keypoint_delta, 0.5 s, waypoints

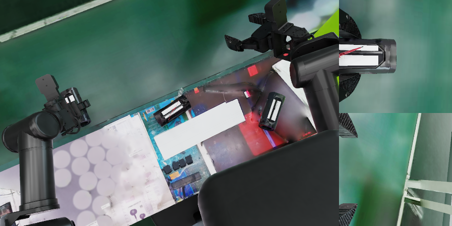R 225 769 466, -53 60 60, 75 0 66, 105. L -350 907 213, -16 93 33, 89 -1 45, 59. Camera 978, 0 98 21, 100 0 0

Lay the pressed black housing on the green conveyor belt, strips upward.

L487538530493501493511499509
